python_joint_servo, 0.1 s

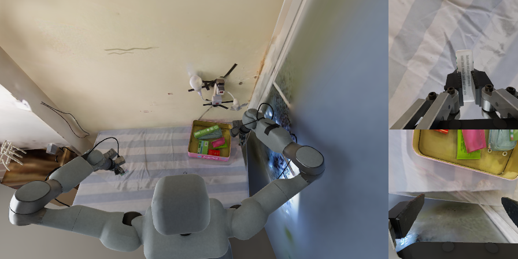R joints 58 32 -103 90 24 -21 -60, 532 -352 193, 21 1 -98, 98 3 21, 100. L joints -89 -29 153 -106 -67 25 33, 387 387 131, 12 -17 -98, -82 -58 0, 10. Camera -108 -35 1357, 53 -3 -85, -8 -100 -1
right.servo_j([1.020, 0.555, -1.799, 1.574, 0.419, -0.366, -1.051])
right.gripper.move(0.100)
left.servo_j([-1.557, -0.505, 2.679, -1.847, -1.163, 0.441, 0.579])
left.gripper.move(0.010)

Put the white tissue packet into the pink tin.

left.servo_j([-1.455, -0.531, 2.542, -1.887, -1.279, 0.529, 0.468])
left.gripper.move(0.000)
